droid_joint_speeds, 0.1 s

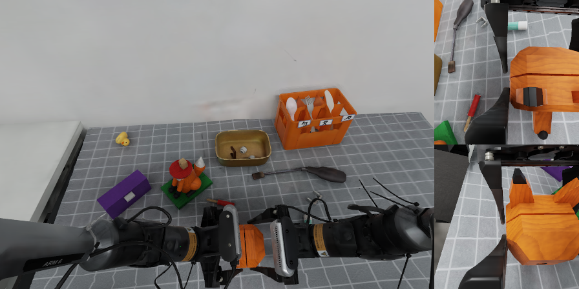R joints 37 102 -22 -53 -44 -7, 189 -21 85, 14 79 -60, 97 1 25, 82. L joints -41 94 -26 58 -23 -15, 188 23 85, 19 -64 -75, -97 -2 -24, 82. Camera 11 42 616, 66 2 -75, -1 -100 -3

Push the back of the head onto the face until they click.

[0.11, 0.04, -0.06, 0.11, 0.04, -0.01, 0.60, 0.00, 0.00, 0.00, 0.00, 0.01, 0.00, 0.59]
